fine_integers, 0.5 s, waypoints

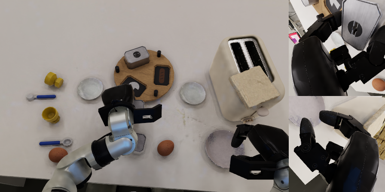R 195 -236 113, -5 26 -97, 99 16 0, 21, tips 5 71 130, 4 99 126, -40 44 61. L 316 45 56, 2 -22 -98, -100 -9 0, 53, tips -5 -54 133, -7 -116 135, -41 -42 56. Camera 50 -8 677, 45 3 -89, 6 -100 0
19481,-23589,11322,-18966,-22312,-2456,2075,525,7117,12976,386,9928,12578,-4017,4445,6085,31592,4536,5606,21994,-20184,2445,5265,-548,-5429,13263,-667,-11622,13533,-4082,-4180,5579

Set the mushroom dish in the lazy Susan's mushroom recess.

19491,-23608,11312,-18983,-22302,-2463,2688,536,7189,12956,386,9929,12578,-4017,4445,6082,36391,4533,6091,18082,-23275,1889,602,-547,-5436,13263,-667,-11621,13533,-4082,-4180,5577
